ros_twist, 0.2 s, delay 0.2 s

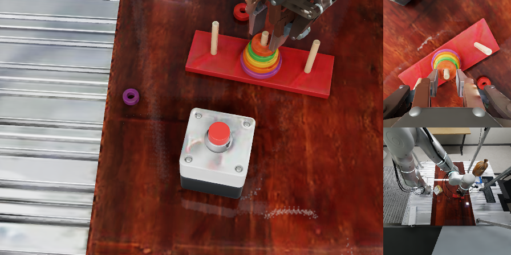R 532 -108 69, 1 0 -100, 73 -68 0, 25. Camera 597 267 552, 3 -45 -89, -100 -7 0

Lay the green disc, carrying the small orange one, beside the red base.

twist: {linear: {x: 0.000, y: -0.002, z: -0.010}, angular: {x: 0.00, y: 0.00, z: 0.00}}
gripper: {position: 0.025}
